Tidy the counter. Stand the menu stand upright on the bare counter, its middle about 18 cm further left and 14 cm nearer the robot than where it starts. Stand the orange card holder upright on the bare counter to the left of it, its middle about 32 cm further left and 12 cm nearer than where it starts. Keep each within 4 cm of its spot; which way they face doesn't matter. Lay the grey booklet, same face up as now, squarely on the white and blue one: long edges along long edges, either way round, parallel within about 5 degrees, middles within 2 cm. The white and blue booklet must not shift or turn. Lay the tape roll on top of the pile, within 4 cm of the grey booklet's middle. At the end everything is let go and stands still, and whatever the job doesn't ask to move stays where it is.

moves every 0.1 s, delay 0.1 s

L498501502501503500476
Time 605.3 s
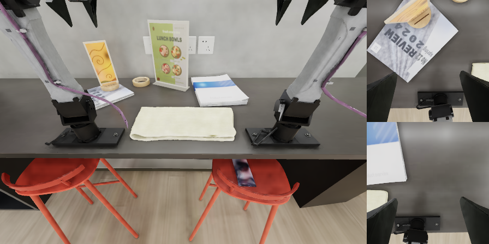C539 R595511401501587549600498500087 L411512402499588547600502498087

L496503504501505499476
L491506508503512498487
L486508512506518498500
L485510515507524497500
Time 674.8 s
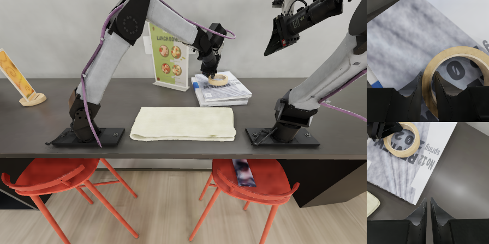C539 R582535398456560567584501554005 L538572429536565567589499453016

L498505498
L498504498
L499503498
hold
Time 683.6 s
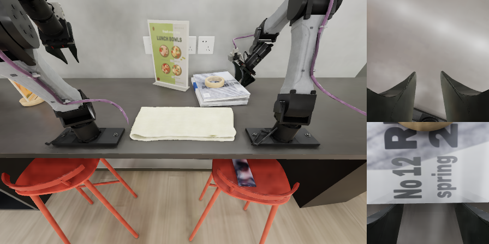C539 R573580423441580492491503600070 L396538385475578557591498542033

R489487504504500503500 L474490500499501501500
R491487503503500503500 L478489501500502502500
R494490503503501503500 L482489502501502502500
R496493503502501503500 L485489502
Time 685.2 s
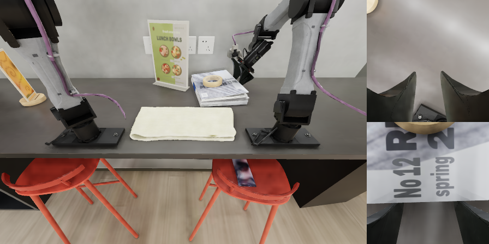C539 R570577423438579495491499600070 L380537382471581552587499550033

L498493504501502502500
L499496503
L500498501
hold
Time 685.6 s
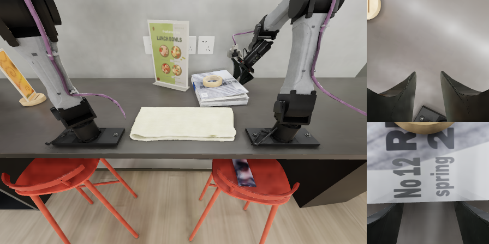C539 R570577423438579495491499600070 L379536383471580553587500549033

hold
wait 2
R508502501500500498500
R515503502500499496500
R521501501500499496500
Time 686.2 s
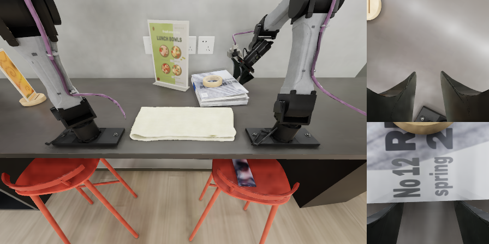C539 R570577424438579495491499600070 L379535383471579553587500548033

R526501499499499496500
R525491498499498496500
R521482498499498496500
R509470498500500498500
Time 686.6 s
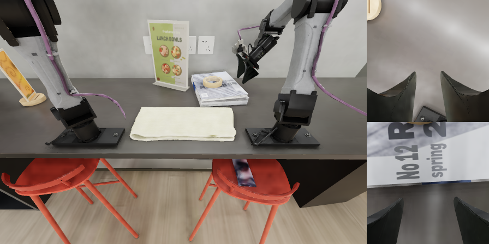C539 R575573424438578497494499600070 L379535383471579553587500548033

R499461497501503500500
R486450495503508504500
R477440495504513507500
R468436493503516509500
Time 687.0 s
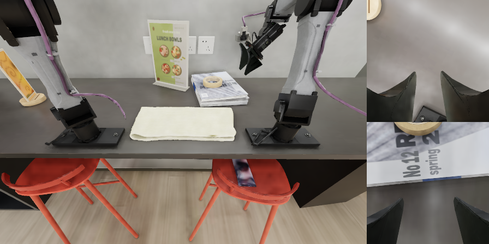C539 R574558424435576502499497600070 L379535383471580553587500548033

R462439492501517510500
R458445492499517510500
R455449492496517510500
R452455491494517510500
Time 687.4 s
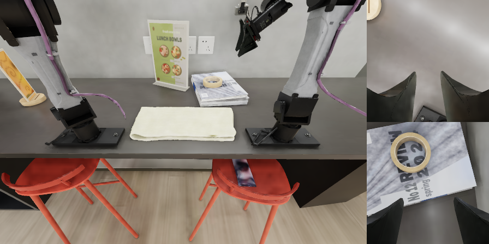C539 R561537424428567518514489598070 L379535383471580553587500548033

R450458492494517509500
R449460492493517509500
R450462492492518508500
R452467495492518506500
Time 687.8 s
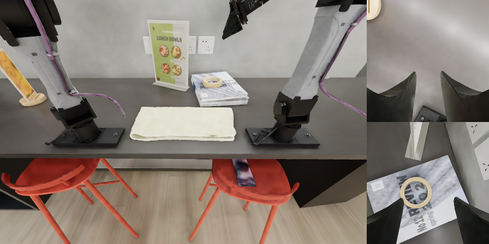C539 R541520422421555527526490596070 L379535383471580553587500548033

R454469499492518505500
R464478503493517503500
R476488508495515501500
R486498512495514499500
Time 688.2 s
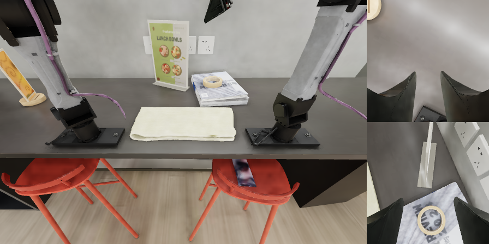C539 R523508420418548531534496594070 L379535383471580553587500548033

R490504514497512498500
R491507515498510497500
R495510514498509496500
R496509514499508496500
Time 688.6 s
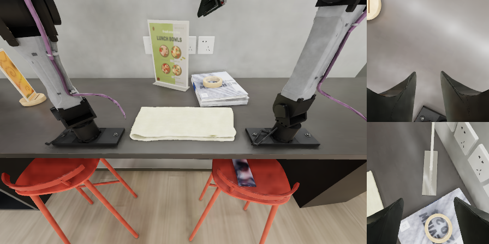C539 R518505420418546534539500592070 L379535383471580553587500548033

R496508514499507496500
R495508514500506496500
R495509513500506496500
R495509513500506496500
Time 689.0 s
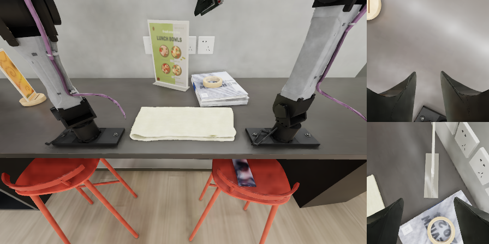C539 R515504420418546535540502592070 L379535383471580553587500548033

R497509513500506496500
R500509513501506496500
R502510513501506495500
R503511513501506495500
